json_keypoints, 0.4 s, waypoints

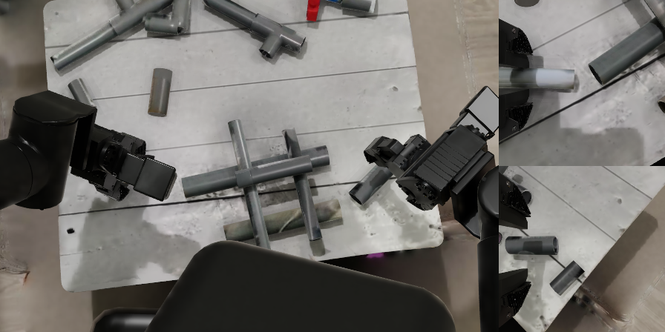R 334 -183 77, 11 11 -99, -68 -72 -16, 49. L 344 223 20, 3 -15 -99, -93 36 -8, 25. Camera 119 29 1308, 18 0 -98, 2 -100 0
{"right": {"points": [320.3, -197.0, 195.3, 357.0, -158.5, 82.3, 310.2, -208.3, 71.3]}, "left": {"points": [340.1, 241.6, 138.2, 322.7, 231.5, 17.7, 364.5, 215.2, 21.5]}}

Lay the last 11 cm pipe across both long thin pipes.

{"right": {"points": [320.3, -197.0, 195.2, 357.4, -158.1, 82.3, 309.7, -208.7, 71.2]}, "left": {"points": [337.4, 234.7, 186.8, 324.0, 222.0, 66.9, 357.1, 209.1, 69.8]}}
